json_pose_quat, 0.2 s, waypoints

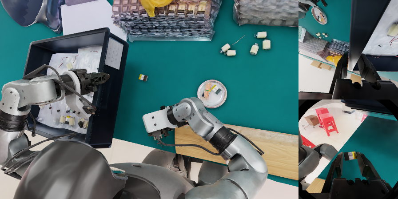R 131 67 65, -38 81 -44, 91 42 -1, 32. L 262 156 219, 39 -27 -88, 7 96 -27, 20. Camera 150 -172 703, 11 36 -93, 9 -93 -35
{"right": {"position": [0.131, 0.067, 0.065], "rotation": [0.451, -0.459, -0.712, -0.281], "gripper": 0.032}, "left": {"position": [0.262, 0.156, 0.219], "rotation": [0.205, 0.008, 0.969, -0.140], "gripper": 0.020}}

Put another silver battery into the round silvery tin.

{"right": {"position": [0.131, 0.069, 0.067], "rotation": [0.452, -0.457, -0.711, -0.285], "gripper": 0.022}, "left": {"gripper": 0.000}}
